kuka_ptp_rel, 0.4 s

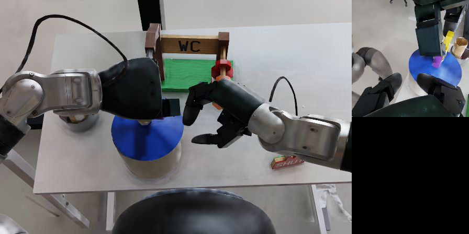R joints -76 -63 78 -28 60 30 -23, 265 -2 188, -29 73 -62, 92 40 4, 22, tips -14 70 131, -14 101 128, -50 44 61. L joints -70 67 -53 -4 34 -44 -6, 294 81 210, 16 8 -98, -7 -99 -9, 37, tips 29 63 122, 32 108 128, 53 42 46. Camera -8 5 766, 46 3 -89, 1 -100 -3

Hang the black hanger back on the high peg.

R: PTP_REL {A1 -0.40, A2 -4.99, A3 3.00, A4 -1.29, A5 -6.66, A6 3.50, A7 2.63}
R: GRIP(29.7)
R: SET_thumb({thumb_x -0.1, thumb_y -0.9, thumb_z 0.2})
L: PTP_REL {A1 -1.98, A2 -2.88, A3 -0.63, A4 4.89, A5 1.79, A6 -3.35, A7 2.12}
L: GRIP(0.0)
